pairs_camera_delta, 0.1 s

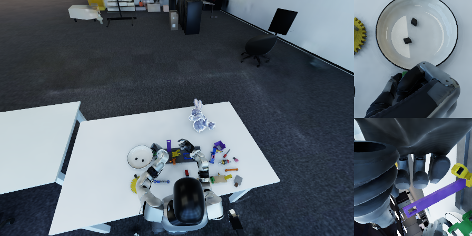R 15 168 985, -88 -34 -33, 14 49 -86, 25, tips 6 -78 135, 6 -116 133, 13 -77 86, 27 -80 86, 39 -82 70. L -159 246 1028, -50 62 61, -9 -74 67, 35, tips 7 69 135, 3 118 134, 10 78 85, 25 81 82, 38 84 71. Camera 1011, 2 -66 -75

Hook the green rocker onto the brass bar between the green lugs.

R: rotation rx=-0.1 ry=+0.0 rz=+0.0 grip=+3 thumb thumb_x=+0 thumb_y=+0 thumb_z=+0 index index_x=+0 index_y=+0 index_z=+0 ring ring_x=+0 ring_y=+0 ring_z=+0 | L: position x=+6 y=-3 z=-1 rotation rx=-0.6 ry=-6.1 rz=+5.2 grip=-35 thumb thumb_x=+0 thumb_y=+0 thumb_z=+0 index index_x=+0 index_y=+0 index_z=+0
